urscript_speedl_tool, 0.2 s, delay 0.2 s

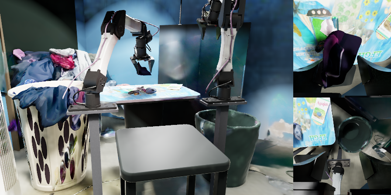R 365 -38 1311, -9 87 48, 98 0 18, 87. L -15 161 1315, 5 96 29, 96 -12 24, 74. Camera 286, 0 24 97, 100 0 0

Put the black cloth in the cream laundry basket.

speedl(in_tool([0.000, 0.000, 0.000, 0.00, 0.00, 0.00]), a=5) # right
rq_move(0) # right
speedl(in_tool([0.001, 0.002, 0.000, 0.00, 0.00, 0.00]), a=5) # left
rq_move(157) # left
